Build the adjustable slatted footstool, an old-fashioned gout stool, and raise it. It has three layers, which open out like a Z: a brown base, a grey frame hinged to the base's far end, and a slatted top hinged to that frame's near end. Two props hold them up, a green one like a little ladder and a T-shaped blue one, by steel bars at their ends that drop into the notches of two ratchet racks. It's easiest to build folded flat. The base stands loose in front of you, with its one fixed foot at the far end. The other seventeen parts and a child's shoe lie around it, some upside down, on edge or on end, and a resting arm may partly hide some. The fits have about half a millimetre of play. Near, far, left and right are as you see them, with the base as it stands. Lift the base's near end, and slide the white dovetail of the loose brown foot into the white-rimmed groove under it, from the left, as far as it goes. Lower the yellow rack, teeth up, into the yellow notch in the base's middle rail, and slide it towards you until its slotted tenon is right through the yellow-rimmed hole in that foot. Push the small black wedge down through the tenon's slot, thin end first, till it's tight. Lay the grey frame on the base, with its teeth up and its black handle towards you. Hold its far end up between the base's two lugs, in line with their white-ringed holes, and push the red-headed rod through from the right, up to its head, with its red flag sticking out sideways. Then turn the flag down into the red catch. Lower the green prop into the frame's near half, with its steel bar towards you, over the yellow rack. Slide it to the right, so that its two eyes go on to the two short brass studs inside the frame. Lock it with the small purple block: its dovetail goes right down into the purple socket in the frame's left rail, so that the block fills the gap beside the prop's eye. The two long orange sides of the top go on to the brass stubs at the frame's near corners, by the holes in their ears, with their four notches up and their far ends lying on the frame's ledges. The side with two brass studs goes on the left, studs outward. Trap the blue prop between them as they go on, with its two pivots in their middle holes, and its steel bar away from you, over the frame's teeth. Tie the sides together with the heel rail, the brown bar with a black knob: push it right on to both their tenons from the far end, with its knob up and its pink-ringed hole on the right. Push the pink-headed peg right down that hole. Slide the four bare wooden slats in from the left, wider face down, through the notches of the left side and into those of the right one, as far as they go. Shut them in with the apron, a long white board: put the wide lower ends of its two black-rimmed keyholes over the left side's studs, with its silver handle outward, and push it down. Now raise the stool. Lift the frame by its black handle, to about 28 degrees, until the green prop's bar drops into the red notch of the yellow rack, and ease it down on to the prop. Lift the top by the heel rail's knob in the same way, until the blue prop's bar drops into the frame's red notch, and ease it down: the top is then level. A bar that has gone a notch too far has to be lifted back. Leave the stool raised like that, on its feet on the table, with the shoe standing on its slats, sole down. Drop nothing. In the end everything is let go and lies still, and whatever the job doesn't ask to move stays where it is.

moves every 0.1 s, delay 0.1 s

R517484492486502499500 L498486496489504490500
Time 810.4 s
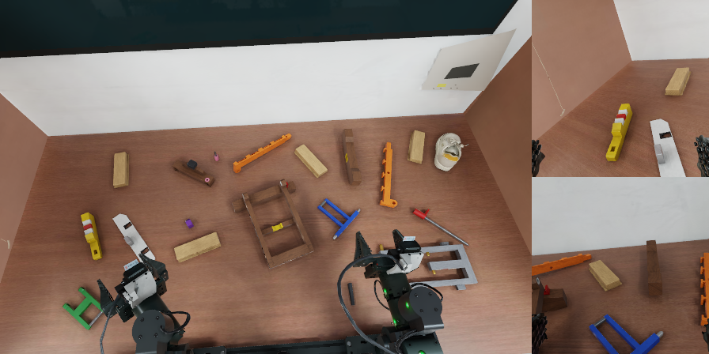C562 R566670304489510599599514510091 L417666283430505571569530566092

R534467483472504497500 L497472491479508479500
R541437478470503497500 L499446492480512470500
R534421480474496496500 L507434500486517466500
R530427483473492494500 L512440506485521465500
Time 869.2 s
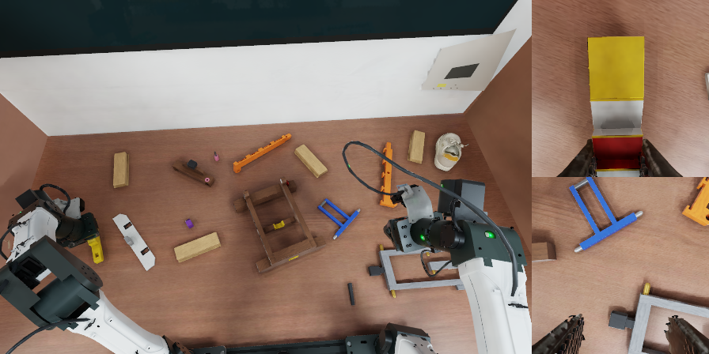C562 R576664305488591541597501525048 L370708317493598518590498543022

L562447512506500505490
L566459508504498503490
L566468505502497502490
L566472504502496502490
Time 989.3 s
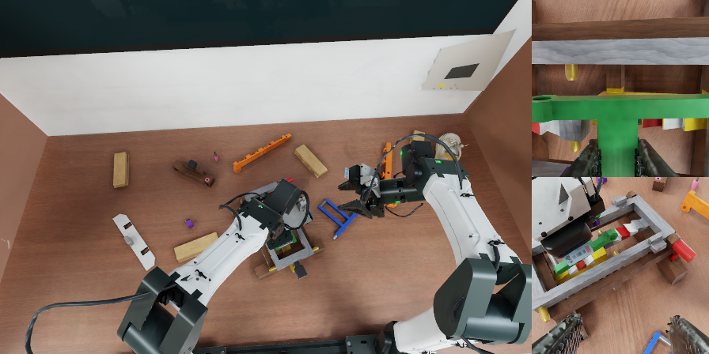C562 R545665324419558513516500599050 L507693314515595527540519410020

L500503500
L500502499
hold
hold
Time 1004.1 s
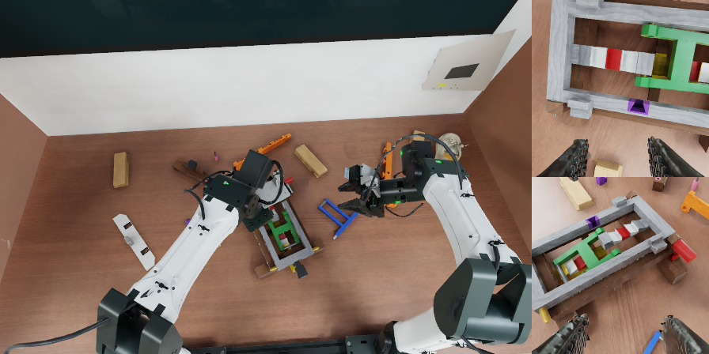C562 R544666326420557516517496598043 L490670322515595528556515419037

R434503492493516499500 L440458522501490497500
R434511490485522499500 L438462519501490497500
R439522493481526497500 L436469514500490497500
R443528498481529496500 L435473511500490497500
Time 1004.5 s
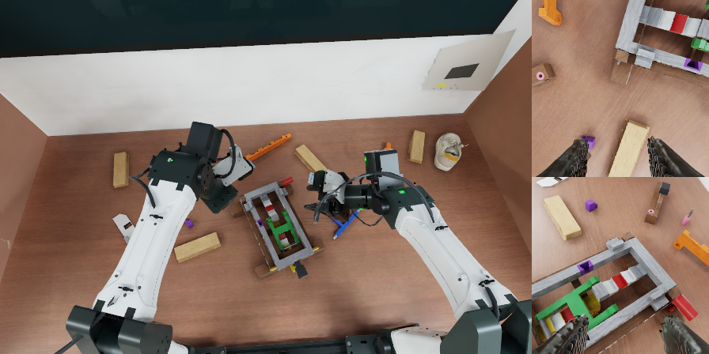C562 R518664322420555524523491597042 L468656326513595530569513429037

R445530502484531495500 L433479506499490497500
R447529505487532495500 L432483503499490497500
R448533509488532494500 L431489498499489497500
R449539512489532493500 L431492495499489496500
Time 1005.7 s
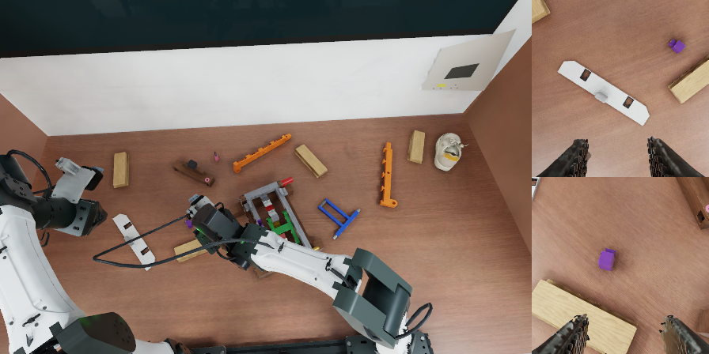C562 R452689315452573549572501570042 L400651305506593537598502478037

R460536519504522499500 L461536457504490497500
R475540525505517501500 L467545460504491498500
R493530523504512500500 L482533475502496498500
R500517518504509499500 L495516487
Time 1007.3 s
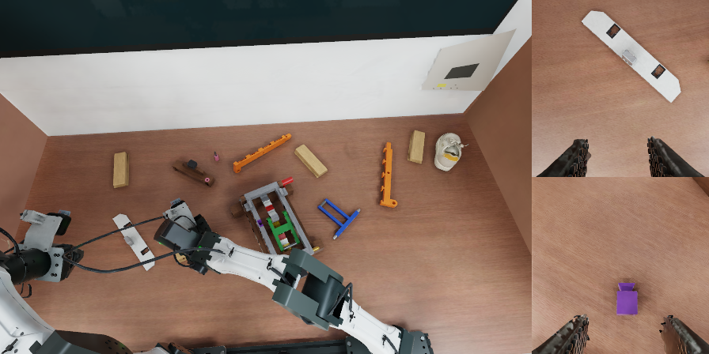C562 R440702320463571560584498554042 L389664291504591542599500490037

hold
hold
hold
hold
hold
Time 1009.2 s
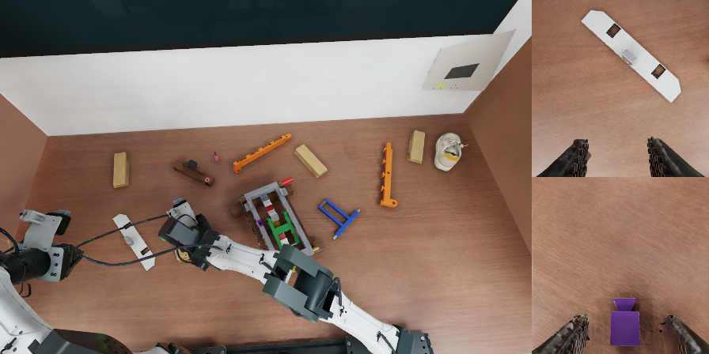C562 R438712324462570560585500553042 L388664291504591541599500490037

R498504499
R498501498
R498500498
R498500498
R498500498
R499500498
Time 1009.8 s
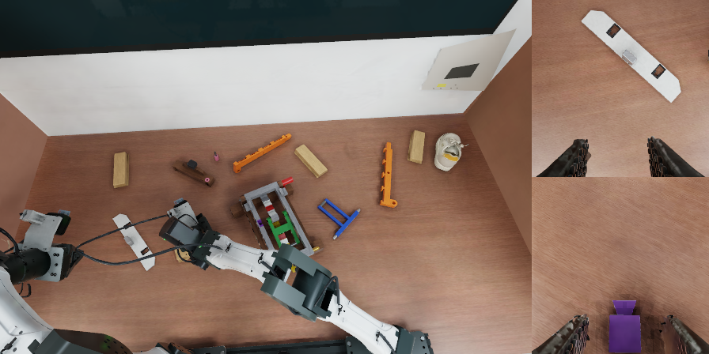C562 R437712324462571559584501554042 L388664291504591541599500490037

hold
hold
hold
hold
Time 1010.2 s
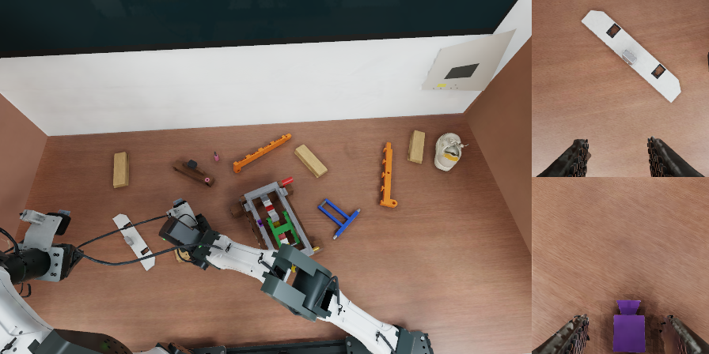C562 R437713324461571559584500555042 L388664291504591541599500490037

R501500500500500500460
R501500500500500500460
R501500500500500500483
R501500500500500500486
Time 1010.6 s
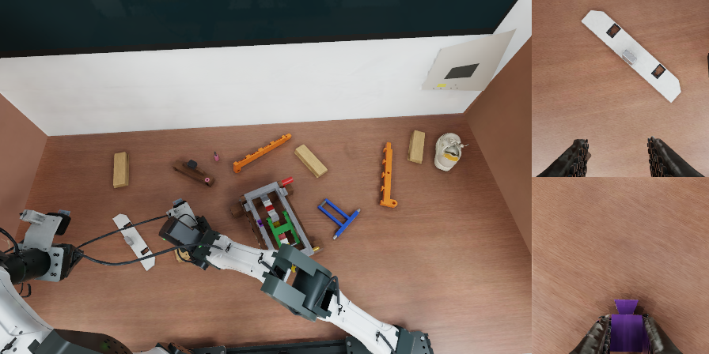C562 R437713324461571559583500555015 L388664291504591541599500490037

R501500500500500500486
R501501500500500500486
hold
hold
R502502499
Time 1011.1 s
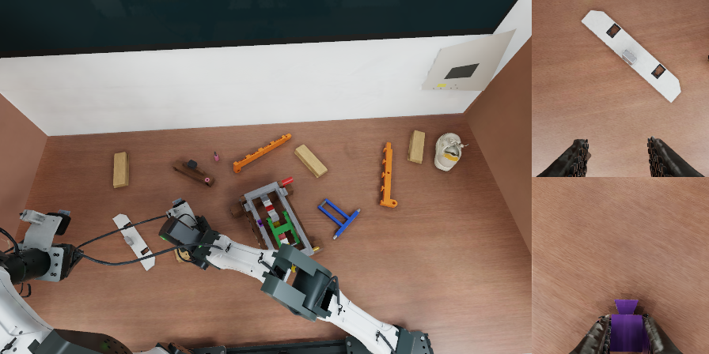C562 R437712324461571559583501555015 L388664291504591541599500490037

R502501499
hold
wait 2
R514481498500491500490 L519506518502504499500
R527462496500482499490 L537512535503509498500
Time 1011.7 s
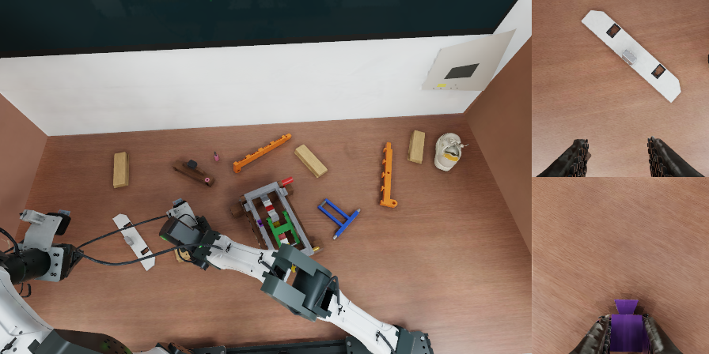C562 R438713324459570558582501557015 L388664292504591542599501489037

R538447495501473499490 L554518547503512496500
R536432497503466502490 L562518548503513495500
R535427494504460504490 L562516547504511495500
R536431489504455504490 L562516546504511495500
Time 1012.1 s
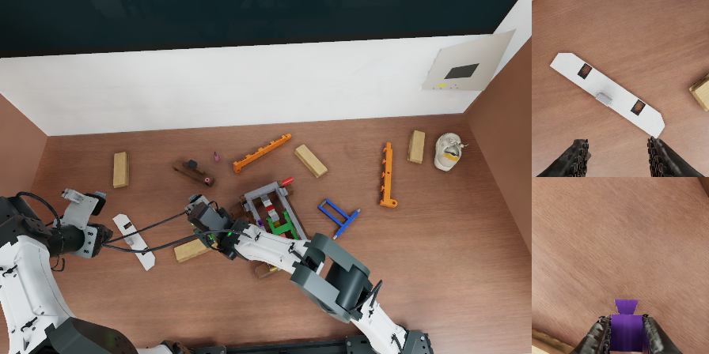C562 R456700325449574545566499575015 L404670309511589544596501472037

R540442484504451504490 L562517546503511494500
R543451481504448503490 L561520545502511493500
R545457479504445504490 L561525545500511493500
R546459479505443507490 L561525544500511493500
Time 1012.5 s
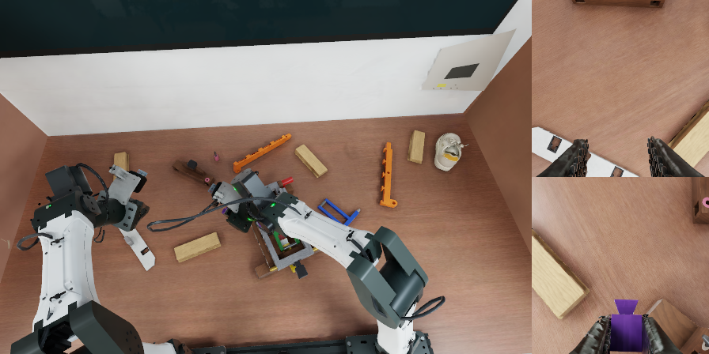C562 R477689323439578516529504596015 L422674327520586547591501458037

R544462482507441511490 L561522545501511494500
R540462489511440516490 L559517548502512495500
R522482496513451518490 L558513550504512495500
R508509501513463517490 L558513550504512495500
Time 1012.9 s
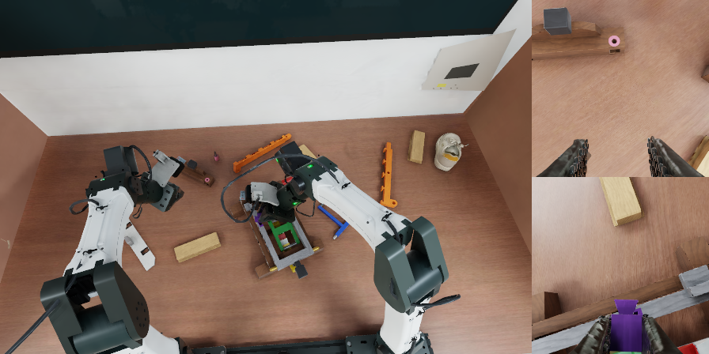C562 R497682319437575480480509597015 L441682343531584544583499444037

R497521499509476512490 L559513549504512495500
R493518498505485508490 L560514549503513496500
R493508498502492506490 L561514549504514496500
R494504499500496504490 L561514549504514496500
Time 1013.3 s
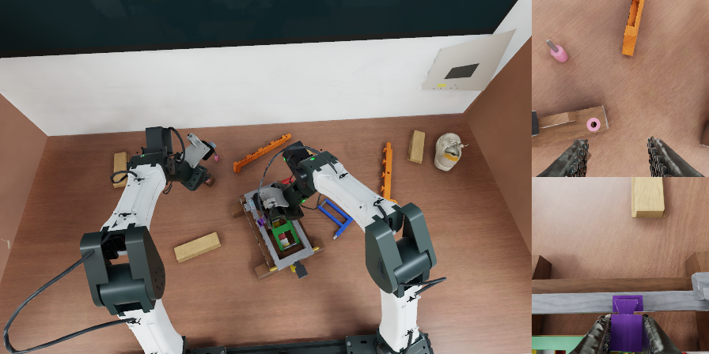C562 R498689319437573473461500592015 L458688361539582542574499433037

R495502498498497503490 L561515548504514496500
R495502498498498503490 L560515546503514496500
R495502499498499503490 L550525534502511496500
R495500498497499503490 L540535525502508497500
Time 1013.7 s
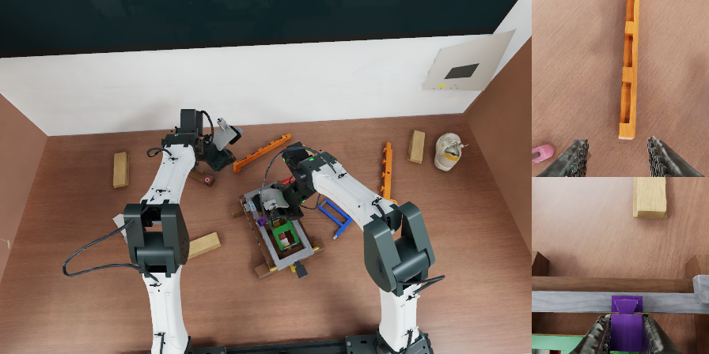C562 R498689319437572473459499591015 L475693378547579540564500423037

R496500499498499502490 L525527511501505498500
R497500500 L515514505501503499500
R497497502 L510500502
R497496502 L510495502502502499500
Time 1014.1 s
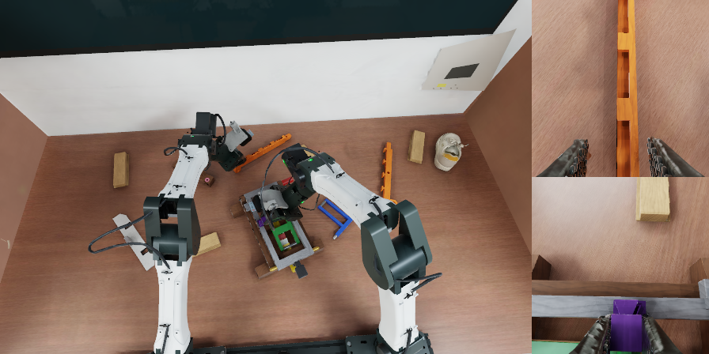C562 R497690318436571471459500591015 L479701380549579538562499422037

R498496502 L510497501
R499497501 L509497501
L509499500
L506500500
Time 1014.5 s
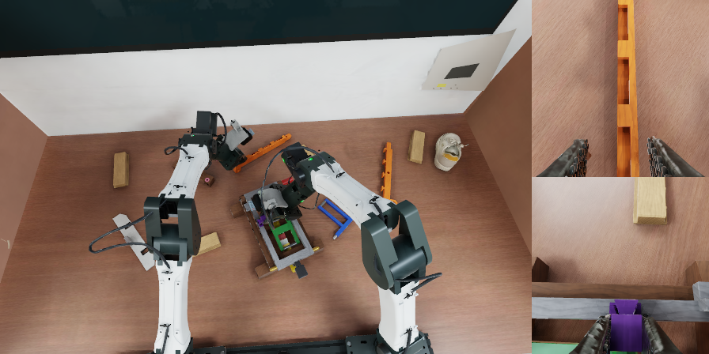C562 R497690319435571471459499591015 L480700381549578538562499421037

L503501500
hold
hold
hold
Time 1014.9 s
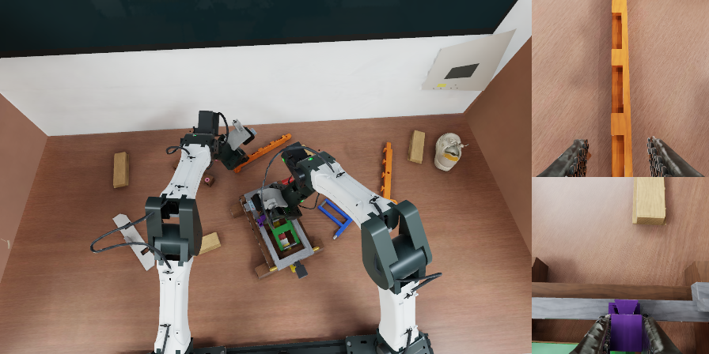C562 R497690319435571471459499591015 L481700381550578538561499421037

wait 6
R501502501
R502503501500501498490
R501503500
R501503500
R502503501
R502503501
R502503501
R502503501
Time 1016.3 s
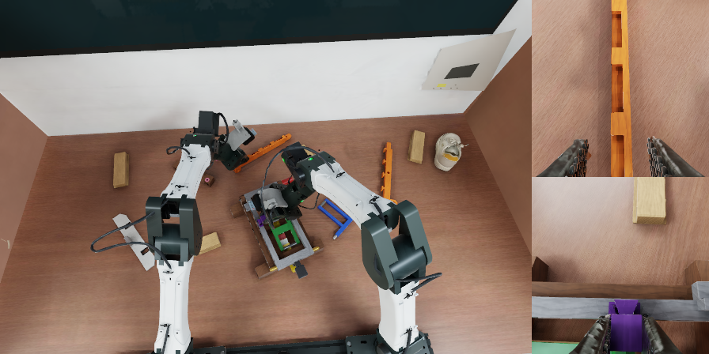C562 R497690319436571472459499591015 L481700381550578538561499421037

R501503500
R501502500
hold
hold
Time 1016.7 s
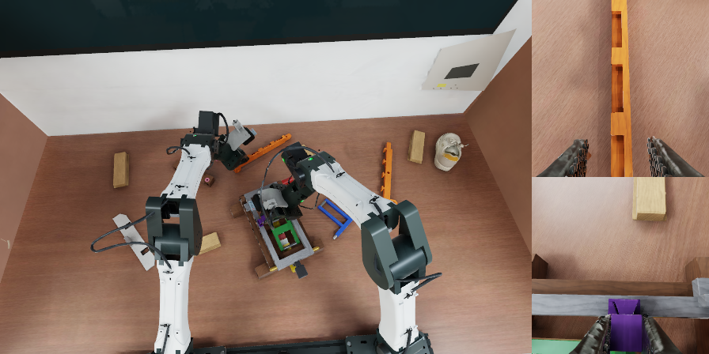C562 R497690319436572472459499591015 L481700381550578538561499421037

hold
R500501498
R500501498
R501501498
R501501498
R501501498
R501501498
R501501498
R500501498
hold
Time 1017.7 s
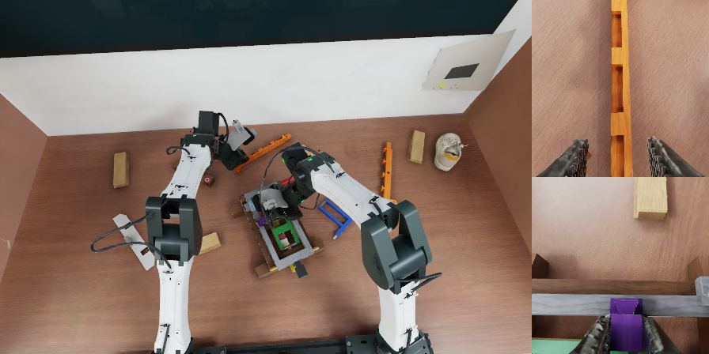C562 R498691319436572472460501591015 L481700381550578538561499421037

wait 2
R500500501
R500500502
hold
R499501501
R499503501
R499505501
R499507501499500499490
R500509501
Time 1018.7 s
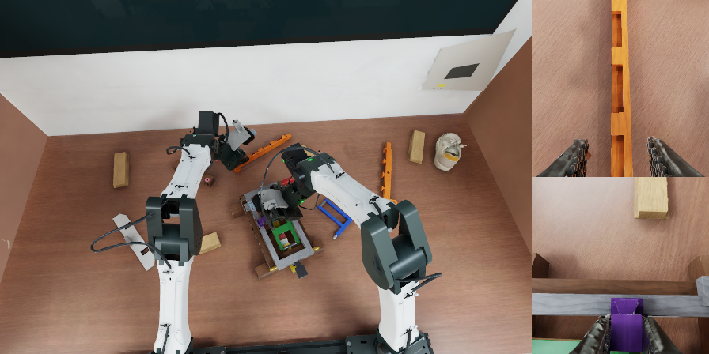C562 R498691319436572472460500591015 L481700381550578538561499421037

R500509501
R500509501
R500509501
R500509501
R500508501
R500507500
R500504500
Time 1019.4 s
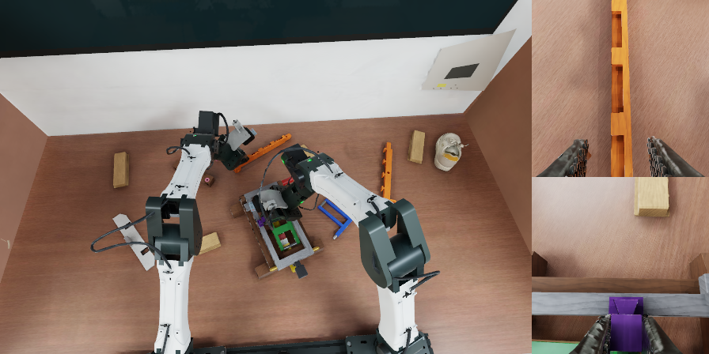C562 R497693319437572471460501591015 L481700381550578538561499421037

hold
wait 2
R501504500499500499490
R501506500498500499490
R500508500
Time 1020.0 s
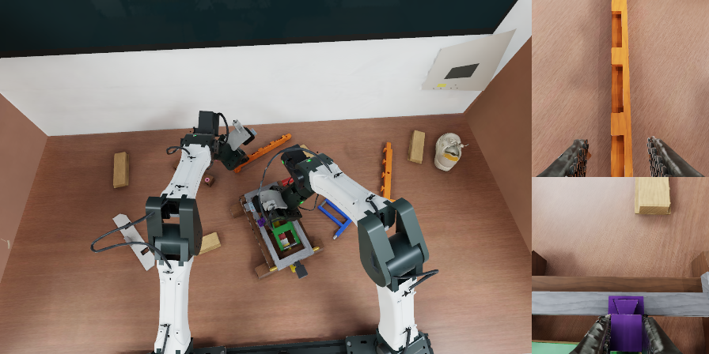C562 R497694319437572471460502592015 L481700381550578538561499421037

R500505501
R500504500
R500504500
R500504500
R501504500
R501504500
R500504500
R500503500
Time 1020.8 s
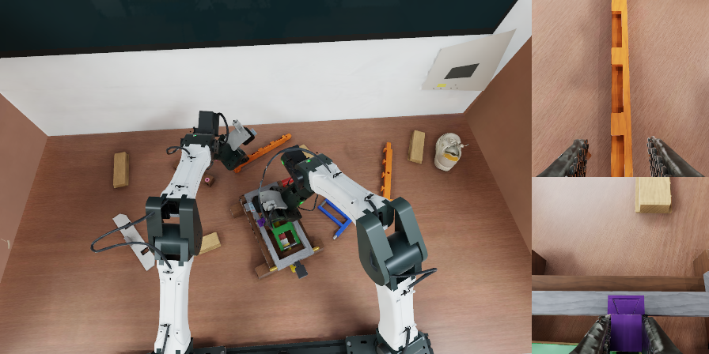C562 R497694319437571470460503592015 L481700381550578538561499421037

R500503501
R501504501
R500501501501499501518
R500499499502498502518
R500498499502498502514
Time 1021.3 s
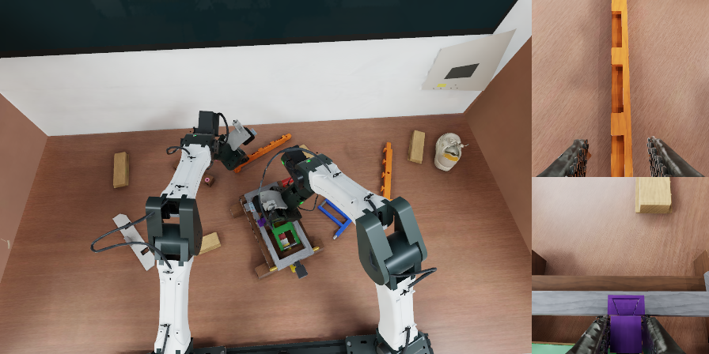C562 R498695319437571469460504592032 L481700381550578538561499421037

R499495499503498502500
R498494500503499503500
R499494500503499502500
R499493500502499502500
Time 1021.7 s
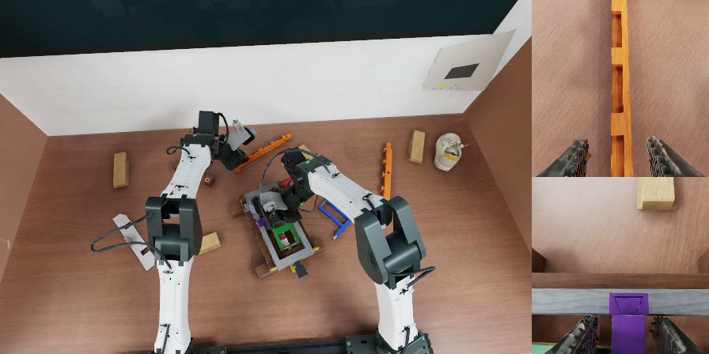C562 R498696319437571469460504591032 L481700381550578538561499421037

R499491500503499502500
R499491500503499502500
R499492500502499502500
R499491501502499502500
